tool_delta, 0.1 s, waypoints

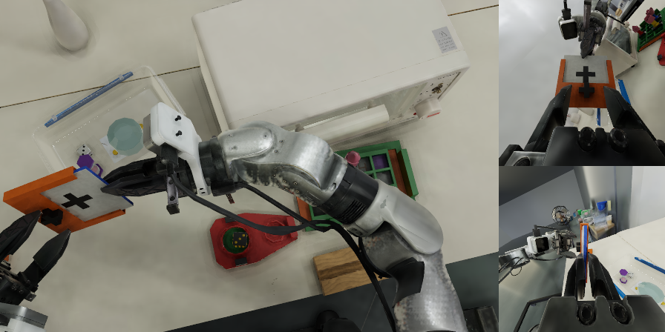R -151 601 137, -98 10 -18, -13 34 93, 4. L -224 623 92, 64 -3 77, 37 89 -27, 43. Camera 819, 0 97 26, 100 0 0

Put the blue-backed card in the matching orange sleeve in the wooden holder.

R488489469498485494496 L515494481502502501501
